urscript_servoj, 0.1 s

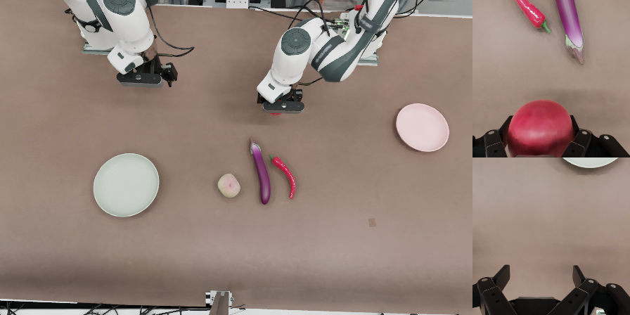R joints 27 -13 16 -149 5 136 39, 313 -242 180, 0 0 -100, -2 -100 0, 89. L joints -18 9 -26 -135 4 141 -49, 350 162 119, -1 1 -100, -2 -100 -1, 77. Camera 844 15 1048, -31 1 -95, -2 100 2
servoj([0.4634, -0.2285, 0.2739, -2.5984, 0.0848, 2.3800, 0.6744]) # right
rq_move(0) # right
servoj([-0.3153, 0.1644, -0.4623, -2.3486, 0.0725, 2.4594, -0.8487]) # left
rq_move(35) # left

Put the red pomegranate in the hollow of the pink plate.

servoj([-0.2709, 0.0896, -0.4498, -2.4431, 0.0353, 2.4979, -0.7664]) # left
rq_move(149) # left
